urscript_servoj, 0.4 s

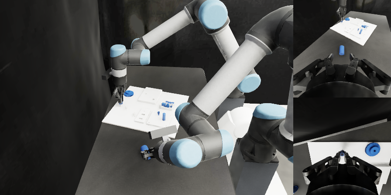R joints -174 -55 88 -124 -90 21, 655 -39 56, 1 1 -100, -26 -97 -1, 14. L joints -157 -74 124 -141 -138 88, 452 393 116, 31 -67 -67, -91 -42 0, 59. Camera 441 1030 771, 5 -84 -55, -100 -7 0
servoj([-3.0306, -0.9623, 1.5374, -2.1571, -1.5637, 0.3719]) # right
rq_move(214) # right
servoj([-2.7322, -1.3000, 2.1640, -2.4569, -2.4067, 1.5378]) # left
rq_move(77) # left

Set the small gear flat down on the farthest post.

servoj([-3.0334, -0.9558, 1.5390, -2.1621, -1.5613, 0.3705]) # right
rq_move(255) # right
rq_move(76) # left
